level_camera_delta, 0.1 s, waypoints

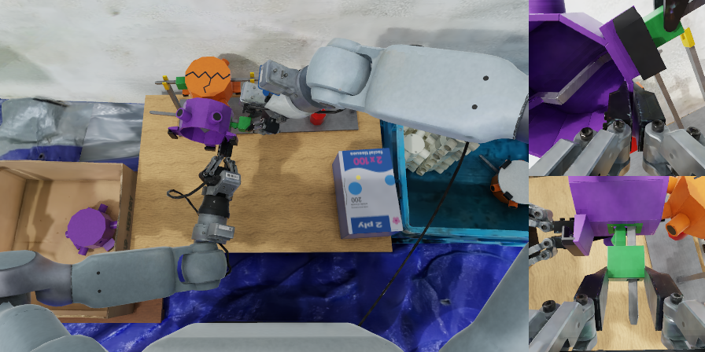R -45 749 342, -51 86 12, 14 -5 99, 29. L -96 784 330, 14 -5 99, 88 46 -10, 4. Camera 1184, -2 96 28, 100 2 0

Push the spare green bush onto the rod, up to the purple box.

R489500503499500497472 L500500500500500500496
